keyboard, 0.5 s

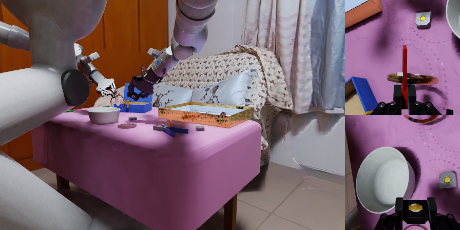R -142 76 866, -67 63 39, 73 51 45, 27. L -253 87 1014, 72 63 -29, -66 47 -59, 7. Camera 180, 0 17 98, 100 1 0

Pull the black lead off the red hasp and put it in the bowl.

R> a27 f1 w1 i2 q6 l6 x27 L> a40 f10 w29 e5 x7
